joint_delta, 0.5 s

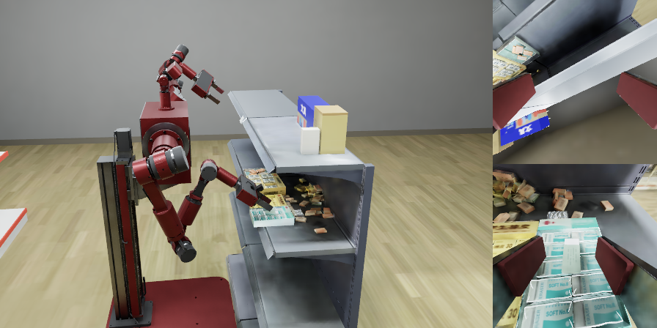R joints 107 -106 -109 -133 -29 99 4, 392 -207 65, 81 -8 -58, -10 -100 0, 54. L joints -142 7 80 -144 76 -92 -27, 259 497 371, 77 1 -64, 30 88 37, 92. Camera 82 -1767 818, 13 93 -34, 99 -14 0

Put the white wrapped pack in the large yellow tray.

R536481510507495520480505 L498496500504501495504500
